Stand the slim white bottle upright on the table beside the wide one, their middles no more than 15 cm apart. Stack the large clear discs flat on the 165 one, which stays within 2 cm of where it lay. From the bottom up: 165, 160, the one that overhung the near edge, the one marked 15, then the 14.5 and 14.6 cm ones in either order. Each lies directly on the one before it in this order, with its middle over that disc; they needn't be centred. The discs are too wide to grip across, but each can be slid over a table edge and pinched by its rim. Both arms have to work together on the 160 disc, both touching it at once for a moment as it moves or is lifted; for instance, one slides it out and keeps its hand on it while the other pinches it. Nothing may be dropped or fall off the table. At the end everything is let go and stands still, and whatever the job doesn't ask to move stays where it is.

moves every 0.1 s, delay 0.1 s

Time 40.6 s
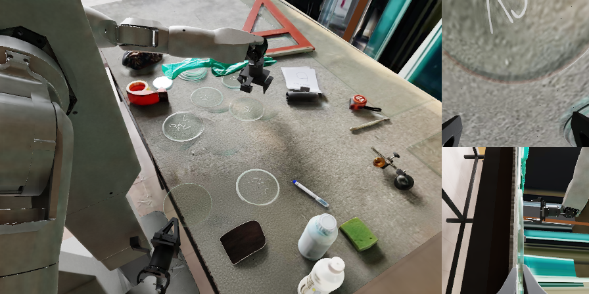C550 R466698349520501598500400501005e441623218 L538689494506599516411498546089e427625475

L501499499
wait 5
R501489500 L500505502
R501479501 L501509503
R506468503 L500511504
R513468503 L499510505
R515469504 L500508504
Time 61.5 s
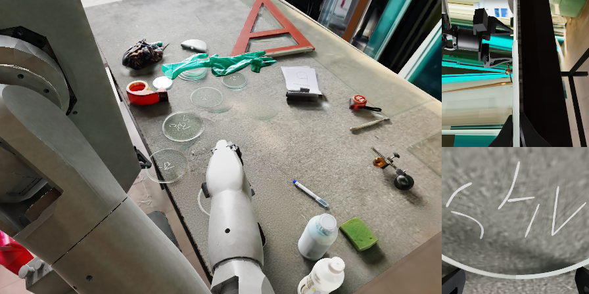C550 R513700373520598509462500592089e505631260 L439699400593501463499600501005e336620473

R470501483 L498499499
R469501482 L498498496
R469500483 L502498499
R471500484498499500500 L502499501
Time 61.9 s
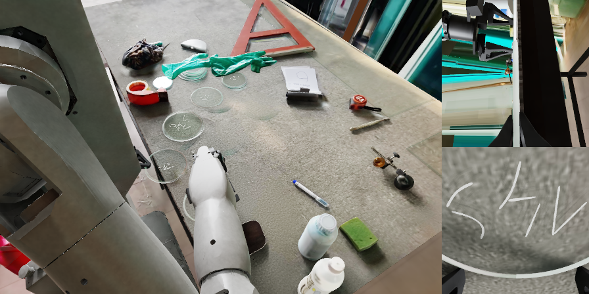C550 R503700369521597510462499593089e502631256 L438699399593502463498600500005e334620472

R475500485 L502499501
R478500487 Le493501494
R493493493 Le492501493
R507485499 L498500499
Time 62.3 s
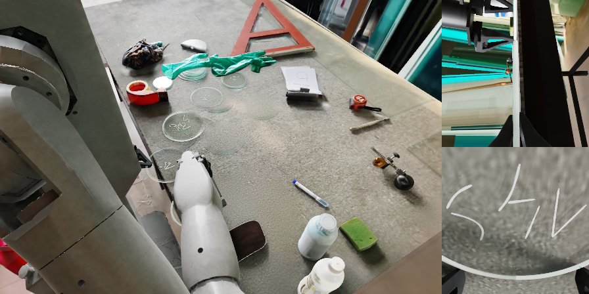C550 R493700364520598508462500592089e500631253 L439699400593501464499600501005e333620471

R509472499502501500500 L498500498
R507461498505502499500
R503464494505501500500 L501500501
R496479488509503502492 L502500502
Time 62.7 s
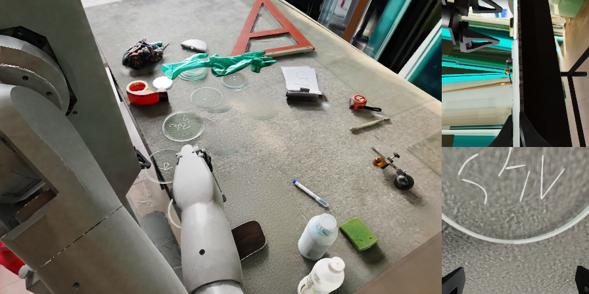C550 R494688364520597513463495593089e500627248 L438699399593502463498600500005e332620470

R490488484515505503492
R486496475515506503490 Le493501494
R485500471514506504495 Le492501493
R485500475515505504492 L498501499
